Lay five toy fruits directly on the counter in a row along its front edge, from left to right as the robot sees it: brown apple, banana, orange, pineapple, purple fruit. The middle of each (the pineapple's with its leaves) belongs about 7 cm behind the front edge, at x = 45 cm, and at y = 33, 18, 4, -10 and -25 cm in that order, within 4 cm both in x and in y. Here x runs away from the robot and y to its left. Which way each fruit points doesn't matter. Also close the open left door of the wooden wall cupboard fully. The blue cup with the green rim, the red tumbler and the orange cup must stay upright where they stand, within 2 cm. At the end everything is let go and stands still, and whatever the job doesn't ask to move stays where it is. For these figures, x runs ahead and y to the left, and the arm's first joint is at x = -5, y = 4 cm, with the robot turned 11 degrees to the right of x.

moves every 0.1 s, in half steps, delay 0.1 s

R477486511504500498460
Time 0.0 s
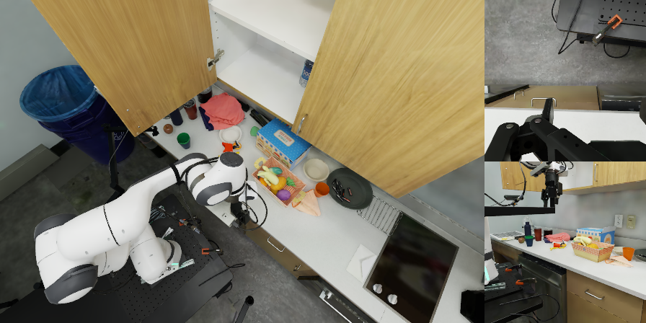C563 R494731304498596472425517564087e390657263

R453470523508500497460
R430456532514498495460
R432456528514500495460
R424450527516500493460
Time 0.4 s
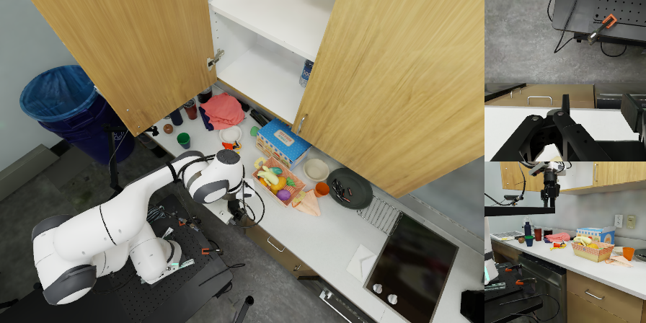C563 R491729306498596474425516564056e389657263

R416450527516500493460
R406450532518500493463
R421462525514500493478
R421462523516500493492
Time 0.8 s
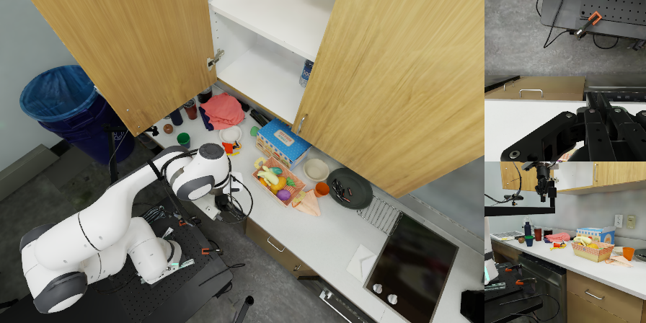C563 R481721312501598480425514565004e381660257

R417462525516500493500
R410458530518500493500
R425466523514500495500
R423464523516498495500
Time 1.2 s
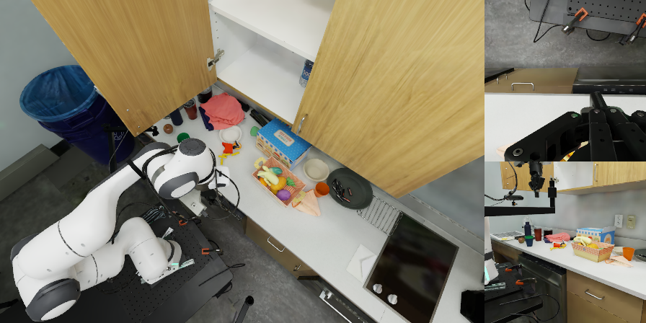C563 R472715316503599486425512565000e376664253

R419462525516498495500
R412458530518500495500
R425466523514500495500
R423460523516500493500
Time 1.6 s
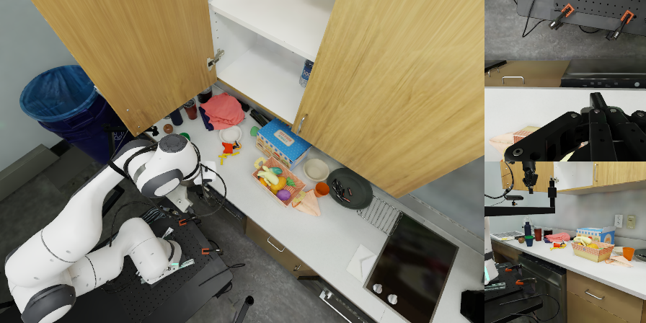C563 R464711320505599491424510565000e371667249

R421456525516500493500
R412452530518500493500
R427458521514500495500
R425456521514500495500
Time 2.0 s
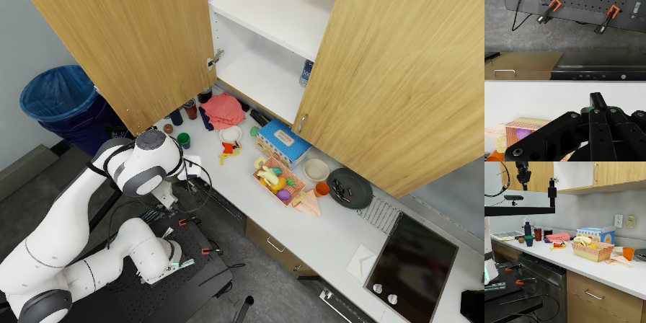C563 R453705325509600497424508565000e367672245

R423452523516500495500
R414448530518498495500
R429456523514498495500
R427456521514500495500
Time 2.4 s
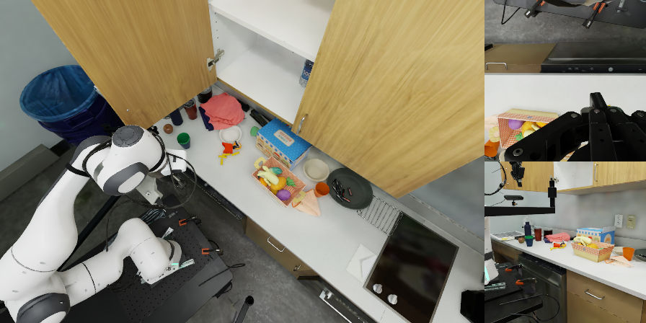C563 R444699329511599503424506565000e364675242

R423454523516500497500
R414448528518500497500
R429458519514500497500
R427456519514500495500
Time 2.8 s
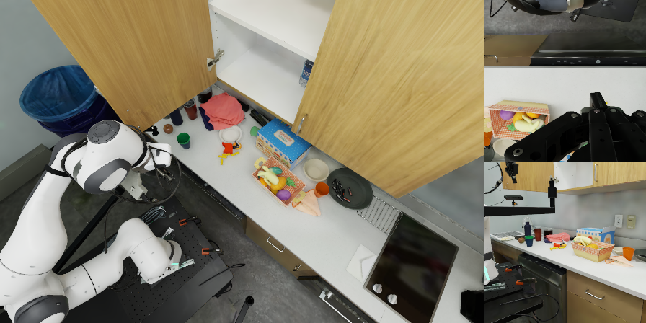C563 R434693334513599509424504565000e362678241

R423456523516500495500
R416450529518498495500
R431460520514498497500
R429458521514500497500
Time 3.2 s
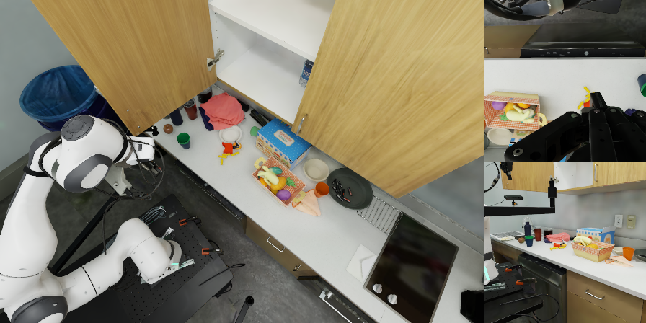C563 R425687339516597516423502564000e361680240

R425456525514500497500
R418450531516500497500
R433460522512500497500
R433458524514500495500
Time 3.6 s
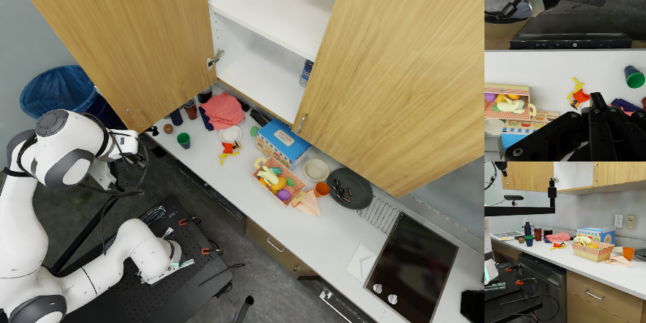C563 R416682344518596521423500564000e359681239

R430458529514502495500
R422452537516504493500
R438460528514504493500
R440458534513506491500
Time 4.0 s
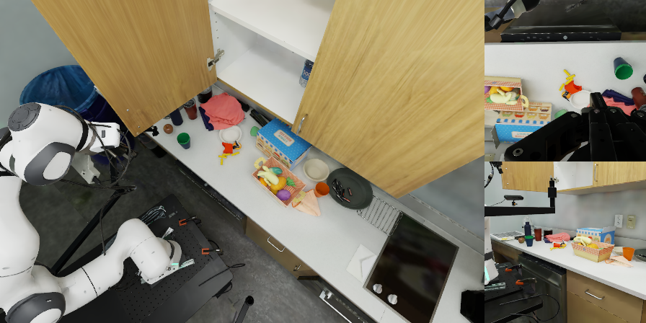C563 R407676349521594526423499564000e358681240

R443454542515510489500
R437448552517512487500
R453458543513510489500
R453456547511512487500
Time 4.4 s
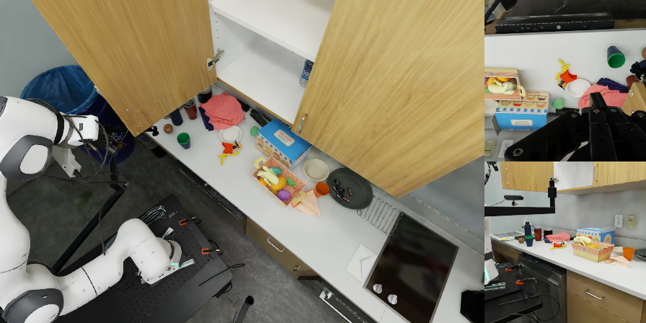C563 R398671354527592530426500567000e357682242

R453452555513512487500
R446446564515514487500
R457456555511510491500
R458454557511510491500
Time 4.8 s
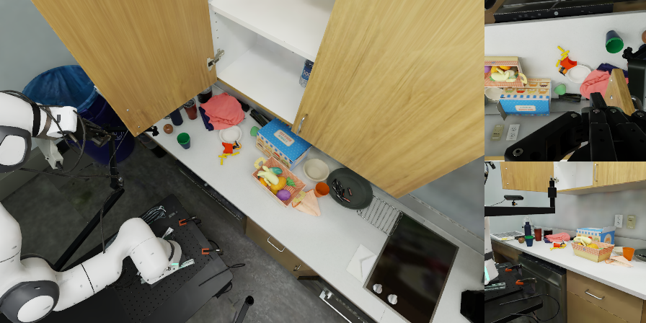C563 R391667359534588532429502571000e353682246

R456450563511510491500
R446444572513512491500
R458452559512508493500
R460452563511510491500
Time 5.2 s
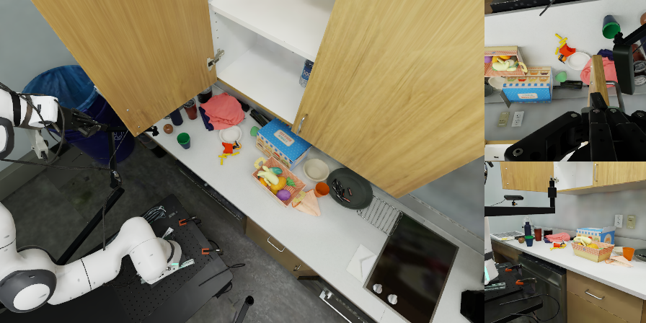C563 R383661367543584535434503575000e350682253

R460448567513512489500
R455444575513514487500
R466452560511510489500
R490454567511512487500
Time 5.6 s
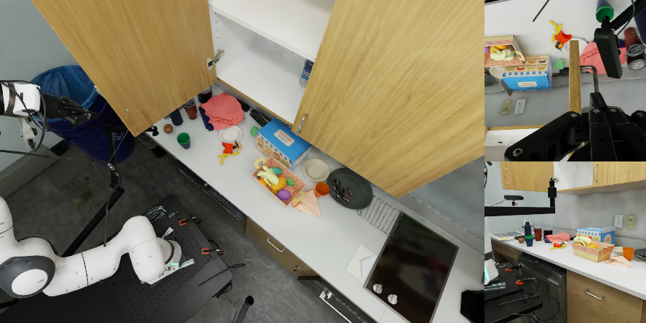C563 R376656376549579537438502578000e348681261

R513456573513516485500
R523456581515518483500
R524462565513514483500
R533468554511512485500
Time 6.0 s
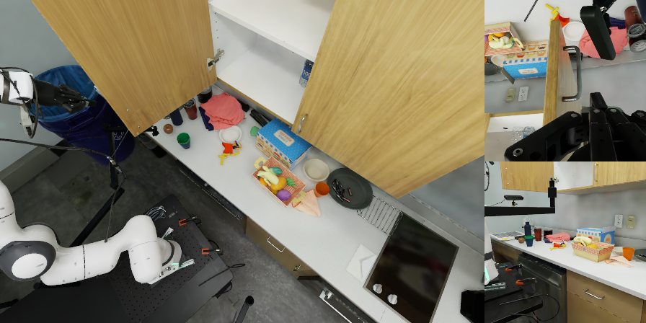C563 R376652386556574538443501582000e347681271

R537474540509510487500
R538476532509508489500
R536480528507508490500
R532482524507508490500
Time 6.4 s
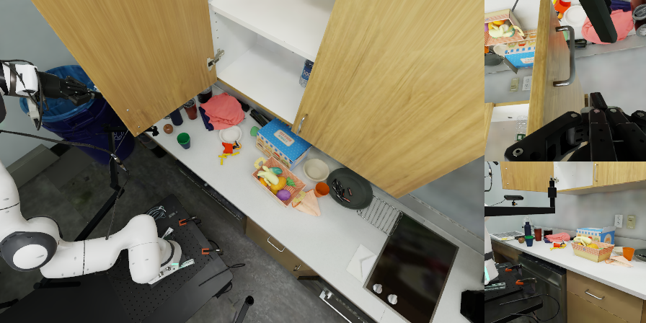C563 R380650393561569538447501585000e346681276

R529486520507506492500
R527486518505506492500
R527488516505506492500
R527490516505506492500
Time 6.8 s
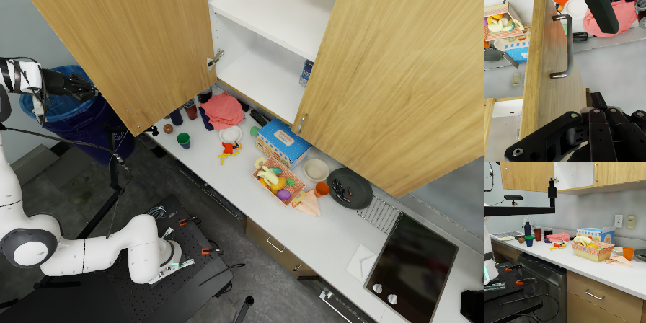C563 R383649395563567538448500586000e346681278

R527490516505506492500
R523492513505504492500
R521492509504504494500
R516492503504504494500
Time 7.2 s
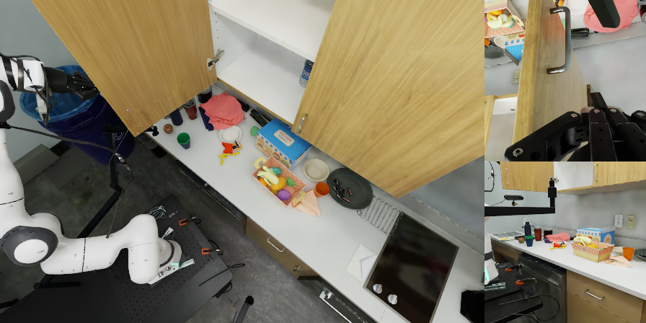C563 R385649397565566538449500586000e346681280

R514492501504504494500
R514492501504504494500
R514492501504504494500
R512494501
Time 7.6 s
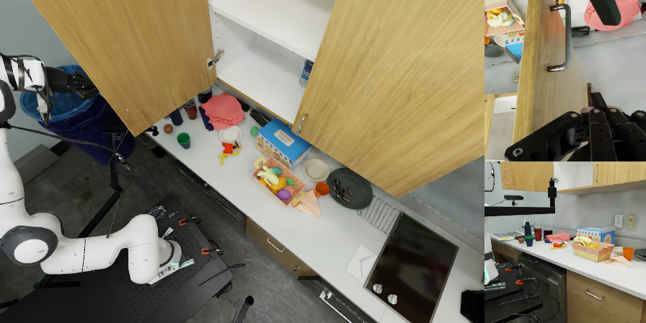C563 R385649397566565538450500587000e346681280

R508498501
hold
hold
hold
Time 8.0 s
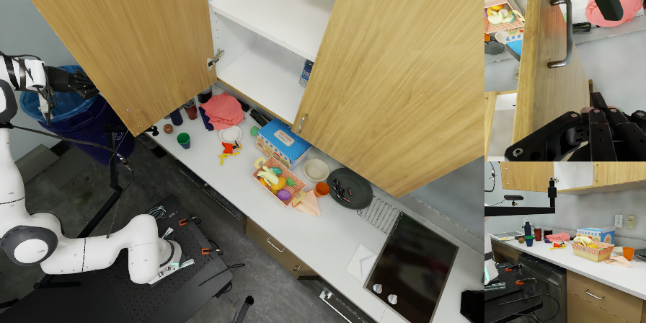C563 R387648398567564538451500587000e346682280

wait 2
R513500481
R528500466
R537500456
R539500447
R535502446
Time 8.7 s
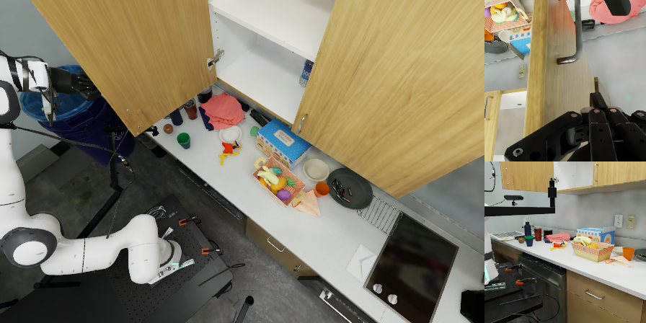C563 R391648396568564537453499588000e345682278

R533504448
R533506448
R537506450
R543506447
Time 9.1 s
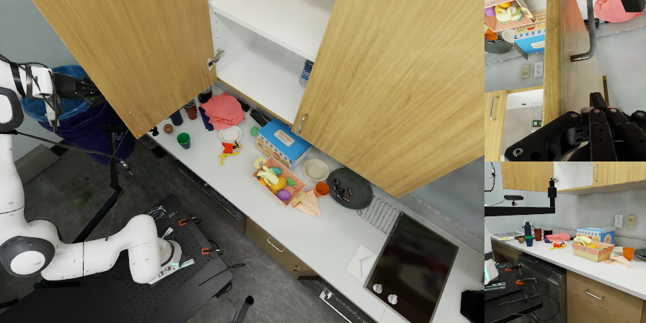C563 R395647390567564537453499588000e345683274

R546506443
R556508438496494500500
R564508434496492500500
R572510433498490498500
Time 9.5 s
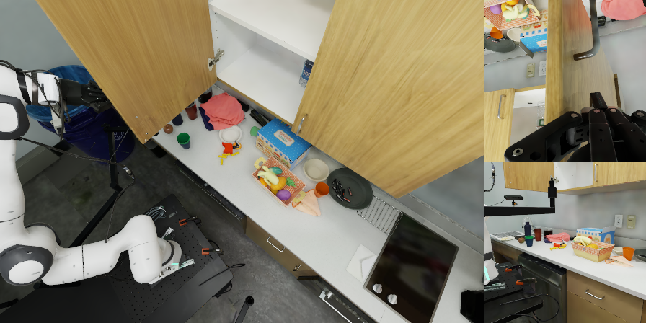C563 R403647383568564537453499588000e344684268

R576510435498490498500
R578514435498488498500
R553516453498490498500
R555516456498490498500
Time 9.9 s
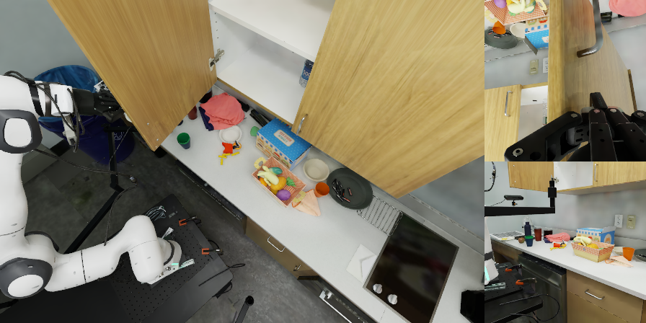C563 R415646374567563540450498587000e345685261

R559516458496490498500
R571514455496488498500
R552514467496490498500
R558514468496490500500
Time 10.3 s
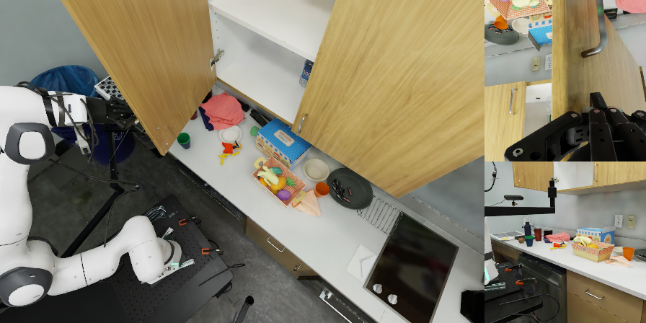C563 R426646368566562542448498585000e346685257

R562514470498488498500
R572512469498488498500
R555514476496488500500
R559516478496488500500
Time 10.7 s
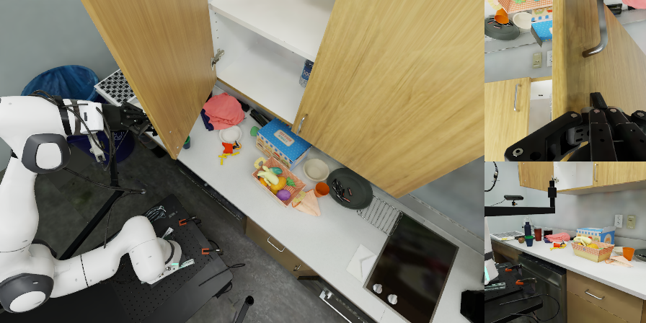C563 R436646363566561544446498584000e347685254

R563514484496488500500
R575512485496486500500
R558514494496488500500
R564514502496486502500
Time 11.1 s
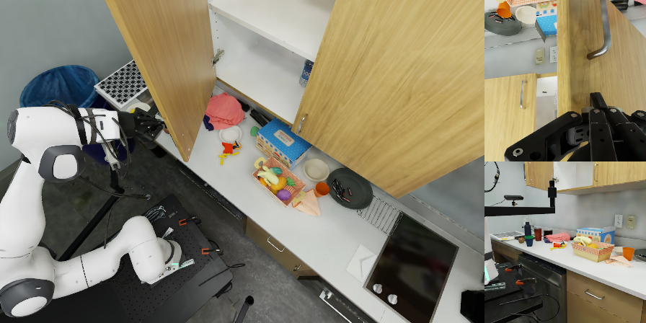C563 R447646358566560546444498583000e348684252

R571512512496486502500
R585512517494484502500
R568512522494486504500
R574512525494486504500
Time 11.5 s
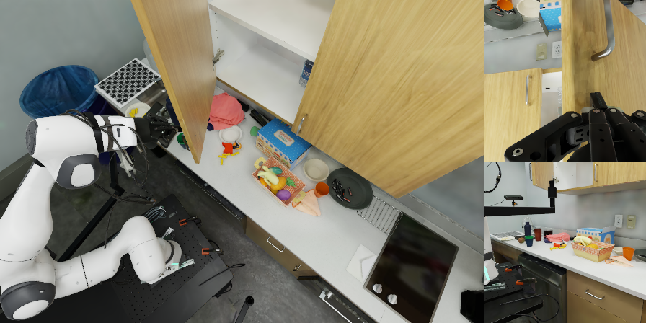C563 R456646355566558547442499582000e350683251

R578510531494484504500
R586510533496484502500
R568510534496486502500
R573510537494486504500
